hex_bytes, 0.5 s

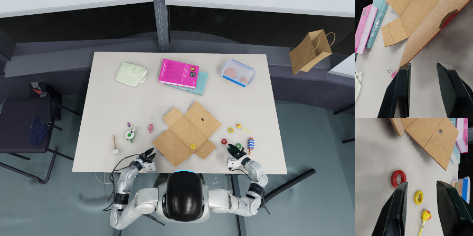R 292 1003 185, -52 48 71, 1 -83 56, 27. L -116 995 160, 59 45 67, 21 72 -66, 26. Camera 1079, 1 94 33, 100 -1 0

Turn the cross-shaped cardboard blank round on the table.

76A8758137C58A73D7AF181B7B07FA7D0786C1CB13
